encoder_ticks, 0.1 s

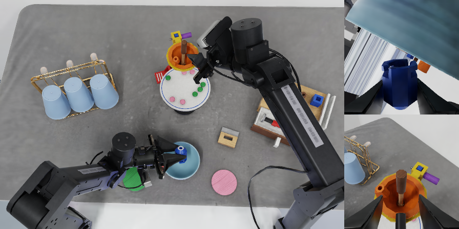R joints 26 103 110 -41 -21 -16, 437 -33 318, 53 64 -55, 78 -63 2, 41. L joints -32 93 22 50 45 166, 225 4 96, 16 -95 -26, 83 28 -48, 34. Camera -2 2 976, 37 3 -93, 2 -100 -2
2343,3220,3303,1578,1812,1871,41,1678,3107,2300,2617,2564,3940,34

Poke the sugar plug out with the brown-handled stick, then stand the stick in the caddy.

2354,3258,3309,1612,1822,1879,42,1678,3107,2300,2617,2564,3940,0
